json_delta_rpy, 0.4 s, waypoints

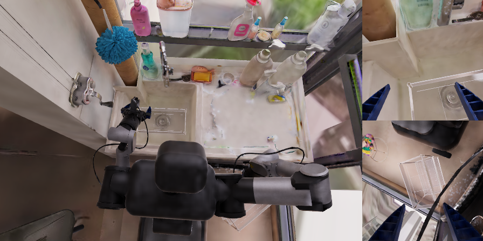R 31 -400 14, -36 1 -93, 87 36 -33, 60. L 433 222 81, 79 -11 -61, -14 -99 -1, 102. Camera -2 -22 1209, 31 0 -95, 6 -100 2

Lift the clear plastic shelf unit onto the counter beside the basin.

{"right": {"position": {"x": -59.6, "y": -40.8, "z": -133.0}, "rotation": {"roll": -6.4, "pitch": -1.1, "yaw": 10.5}, "grip": 0.60}}
